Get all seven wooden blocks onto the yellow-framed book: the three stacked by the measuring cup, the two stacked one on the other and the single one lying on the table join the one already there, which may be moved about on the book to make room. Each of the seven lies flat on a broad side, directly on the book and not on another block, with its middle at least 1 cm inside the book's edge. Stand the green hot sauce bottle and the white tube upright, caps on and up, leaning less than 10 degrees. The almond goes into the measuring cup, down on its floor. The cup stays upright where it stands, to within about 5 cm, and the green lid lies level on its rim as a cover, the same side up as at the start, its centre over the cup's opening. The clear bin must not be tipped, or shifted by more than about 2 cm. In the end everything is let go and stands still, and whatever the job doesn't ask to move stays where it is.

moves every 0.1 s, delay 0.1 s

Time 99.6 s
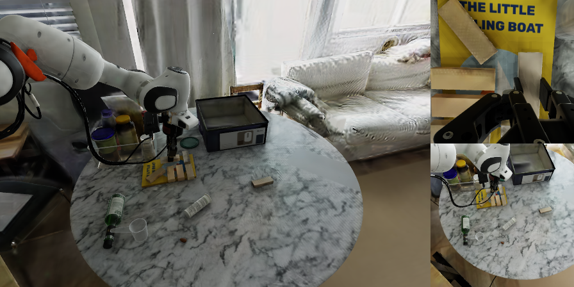C535 R451646432479598496477499597024e391532352

R500509504
R500506504
R500503504
R500502504
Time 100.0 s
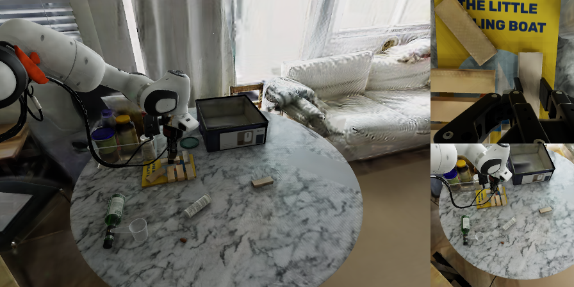C535 R451648432479598496477499597024e391533353

R500501504
R500501504
R500501504
R500501504
R500502504
R500502503
R500502503
R500501502
R500501502
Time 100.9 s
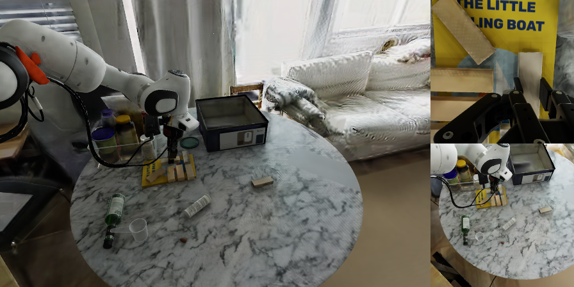C535 R451648432479598496477499597024e391534353

hold
hold
hold
hold
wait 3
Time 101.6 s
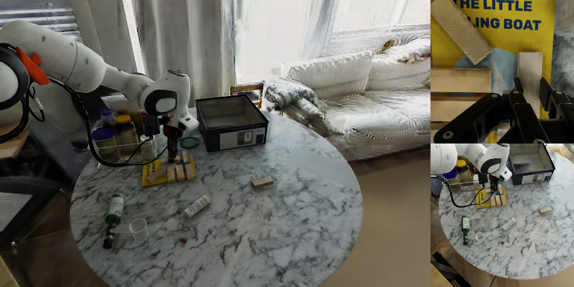C535 R451648433480598496479499598024e391534353

hold
R499501498
R499501498
R499501498
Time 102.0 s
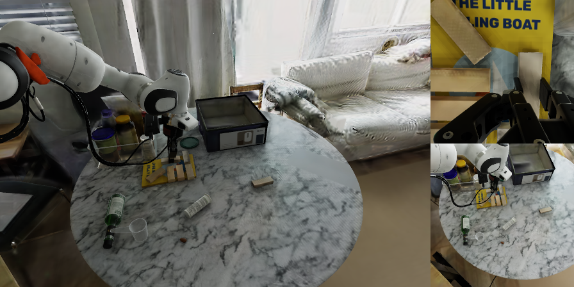C535 R451648433480598496479500598024e390534354

R499501498
R499501498
R499501498499500501515
R499501498499500501515
R499501498500500501515
R500499499500500500508
